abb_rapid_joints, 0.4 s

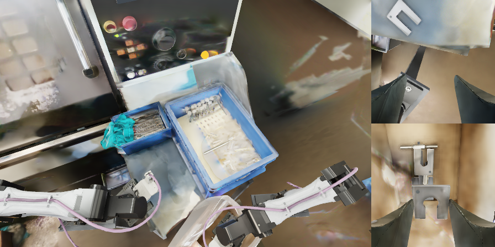R joints 110 78 41 -32 -5 -20, -89 -158 140, -21 31 -93, 77 64 4, 48. L joints -95 66 60 -64 -17 -36, 11 179 255, 26 -34 -90, -83 -56 -2, 63. Camera -96 4 1068, 46 -2 -89, -6 -100 0
T_ROB_R: MoveAbsJ [109.6,78.2,41.4,-31.7,-5.3,-19.9], vmax, fine, tool0;
T_ROB_R: g_MoveTo 47.7;
T_ROB_L: MoveAbsJ [-94.7,66.3,59.8,-63.9,-16.6,-35.8], vmax, fine, tool0;
T_ROB_L: g_MoveTo 63.3;

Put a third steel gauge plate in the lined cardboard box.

T_ROB_R: MoveAbsJ [109.3,82.3,34.9,-23.9,-5.5,-21.3], vmax, fine, tool0;
T_ROB_R: g_MoveTo 2.8;
T_ROB_L: MoveAbsJ [-89.0,68.9,57.4,-61.0,-21.5,-45.6], vmax, fine, tool0;
T_ROB_L: g_MoveTo 64.5;
